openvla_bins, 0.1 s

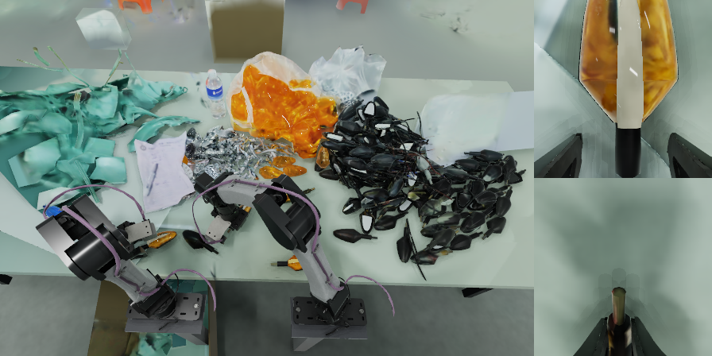R -110 153 967, 6 51 86, -84 -44 31, 13. L -396 217 914, 31 42 85, 42 74 -52, 54. Camera 901, 2 -57 -82

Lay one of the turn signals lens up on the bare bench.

128 128 128 128 128 128 0 128 128 128 128 128 128 154
